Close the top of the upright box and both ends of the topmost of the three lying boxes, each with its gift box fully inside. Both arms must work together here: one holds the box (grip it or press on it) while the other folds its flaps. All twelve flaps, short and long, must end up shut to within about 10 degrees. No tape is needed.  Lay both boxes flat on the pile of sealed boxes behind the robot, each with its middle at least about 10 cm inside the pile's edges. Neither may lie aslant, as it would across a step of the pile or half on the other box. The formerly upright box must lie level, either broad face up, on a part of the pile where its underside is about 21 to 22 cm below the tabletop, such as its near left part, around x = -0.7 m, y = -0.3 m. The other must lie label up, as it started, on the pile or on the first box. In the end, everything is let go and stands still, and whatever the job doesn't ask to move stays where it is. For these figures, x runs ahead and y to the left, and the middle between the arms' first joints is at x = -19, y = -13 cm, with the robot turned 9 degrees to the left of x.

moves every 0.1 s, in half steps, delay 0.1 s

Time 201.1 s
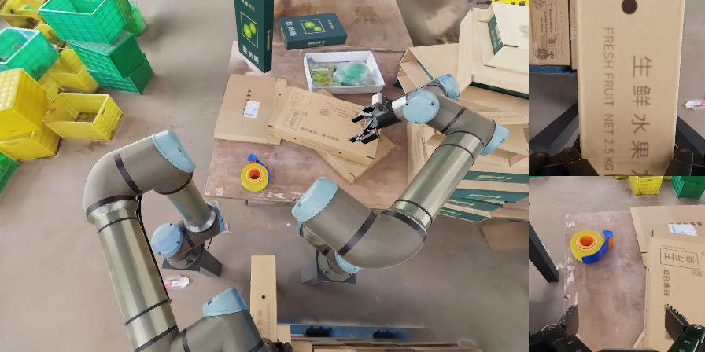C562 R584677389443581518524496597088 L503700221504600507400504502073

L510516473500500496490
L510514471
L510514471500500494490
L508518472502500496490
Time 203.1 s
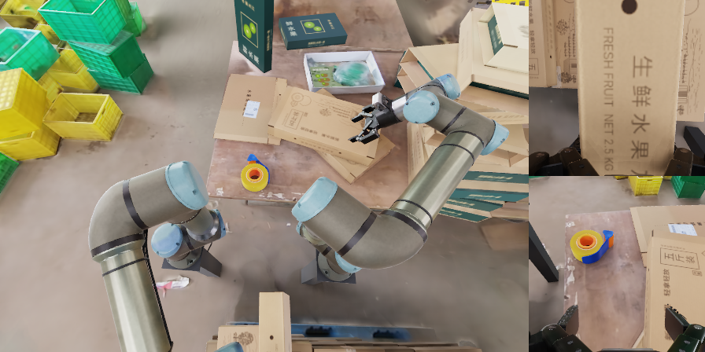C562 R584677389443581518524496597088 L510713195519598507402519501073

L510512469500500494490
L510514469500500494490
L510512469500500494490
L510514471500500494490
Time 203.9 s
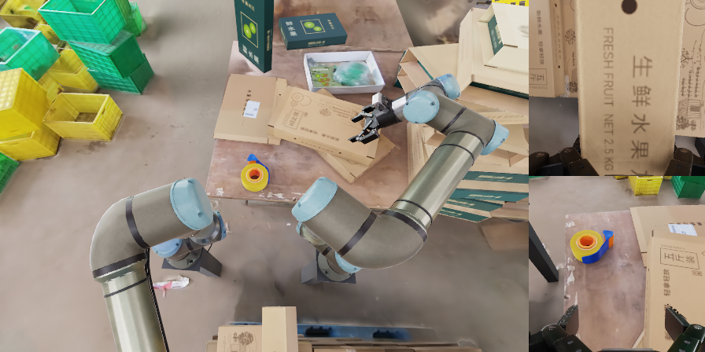C562 R584677389443581518524496597088 L513718185525597507403525501073

L510514471500500494490
L510512471
L510512469500500494490
L512514469500500494490
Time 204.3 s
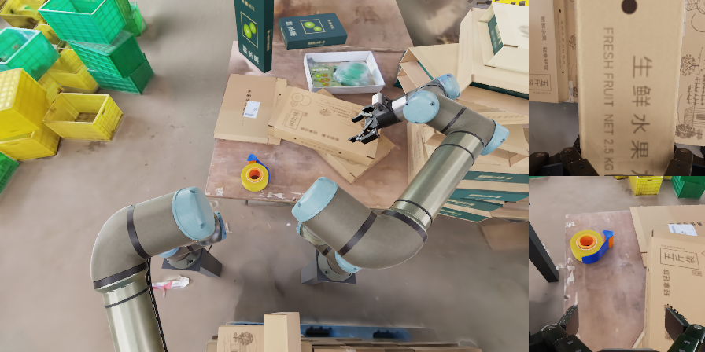C562 R584677389443581518524496597088 L514721180527596507404527501073

L510514471500500494490
L507508482
L507506484
L507506482
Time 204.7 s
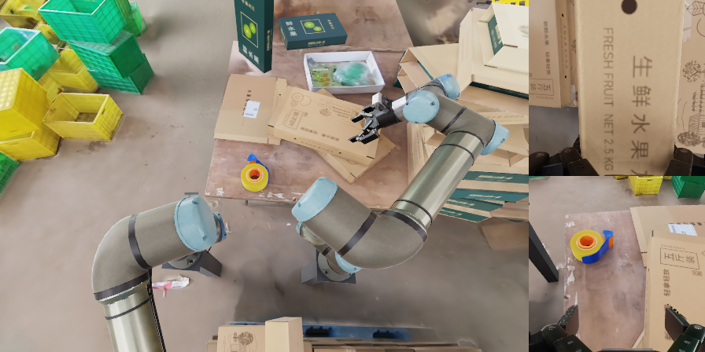C562 R584677389443581518524496597088 L515723176529595507404529502073

L509508479500500496490
L507508480
L507506482
L507506482
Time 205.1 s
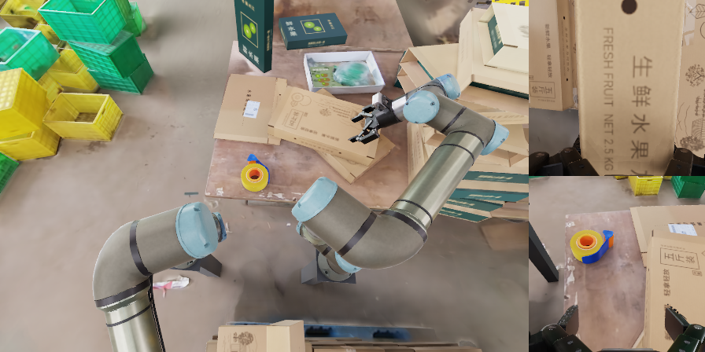C562 R584677389443581518524496597088 L516725172531595507405530502073

L507506484500500496490
L505504486
L505504488
L505504488
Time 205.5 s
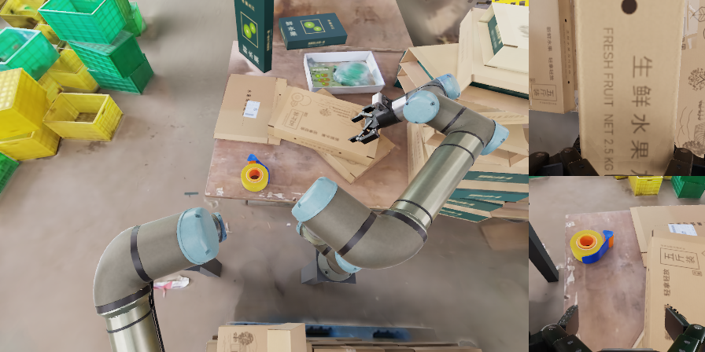C562 R584677389443581518524496597088 L517726170532595508405532502073

L505504488
L505502490
L504502492
L504502492
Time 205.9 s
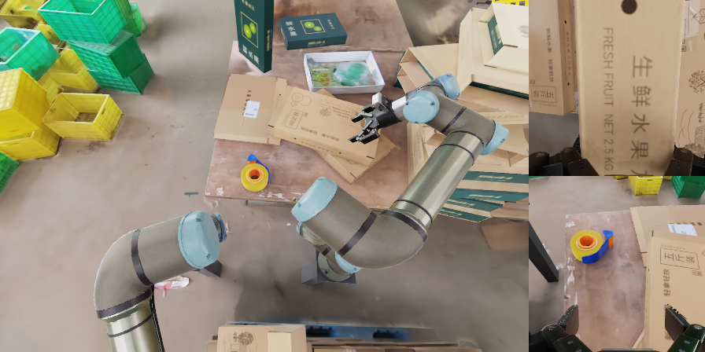C562 R584677389443581518524496597088 L517727168532595508405532502073

L504502492498500496490
L504502492
L504502494
L504500494
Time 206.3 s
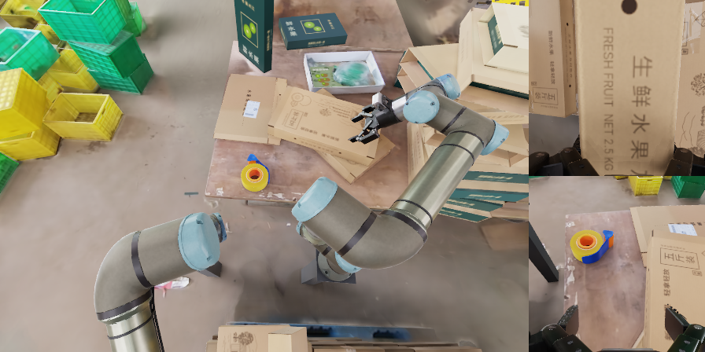C562 R584677389443581518524496597088 L517727167533594507406533502073

L504500494
L504500494
L502502494
L504502494
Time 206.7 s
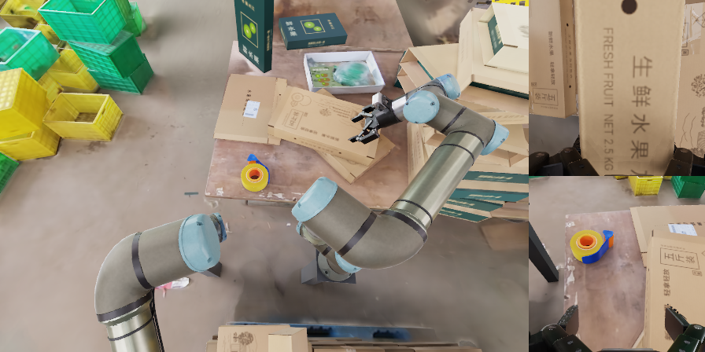C562 R584677389443581518524496597088 L518728166533594507406533502073

L504502492
L504502494
L504500494
L504498496
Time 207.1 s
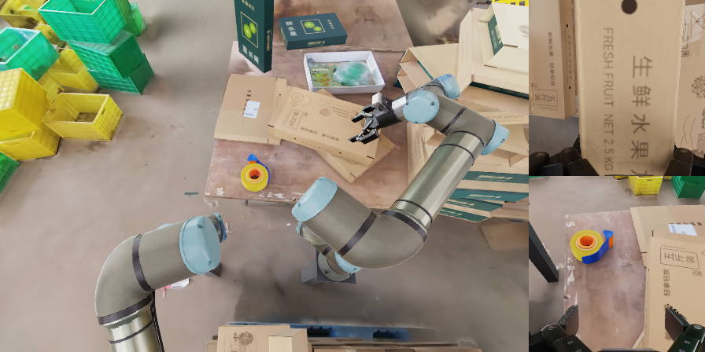C562 R584677389443581518524496597088 L518728166533594507406533502073

L502498496
hold
hold
hold
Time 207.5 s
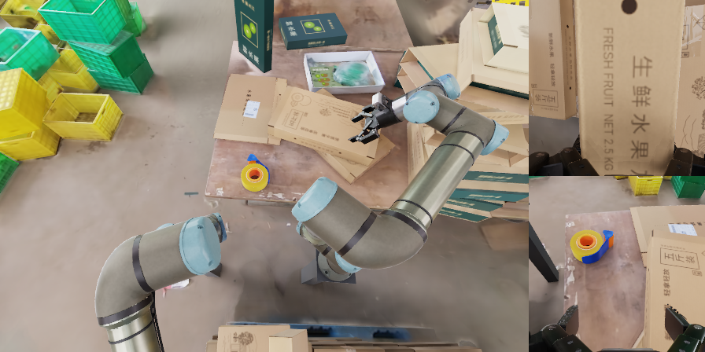C562 R584677389443581518524496597088 L518728165533594507406533502073

hold
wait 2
L494508500500500496490
L486518499
L478526501500500494490
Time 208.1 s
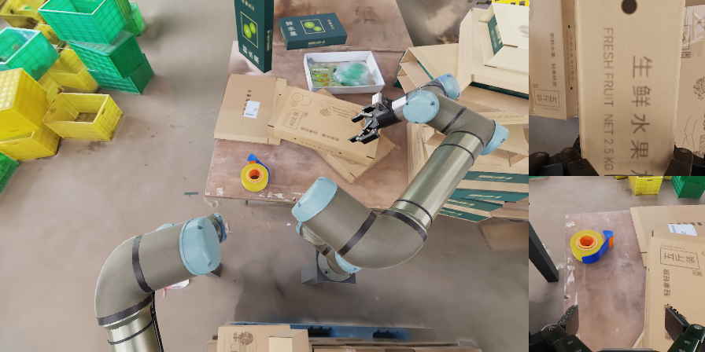C562 R584677389443581518524496597088 L518729165534594507406534502073

L478524501500500494490
L478524501500500492490
L484516501
L480512501498500496490
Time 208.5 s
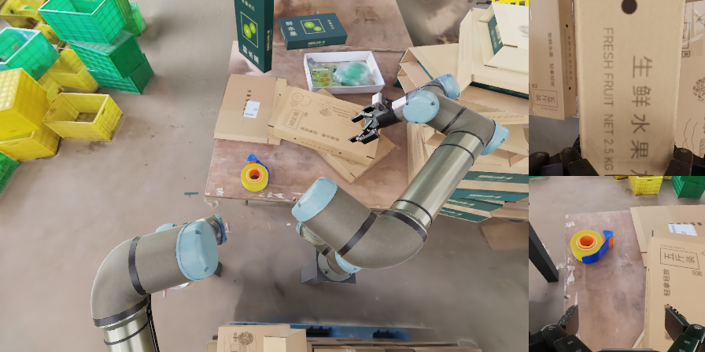C562 R584677389443581518524496597088 L514734165538592507408538502073

L476506503498500494490
L470508502500500492490
L472508502500500492490
L472510502500500492490
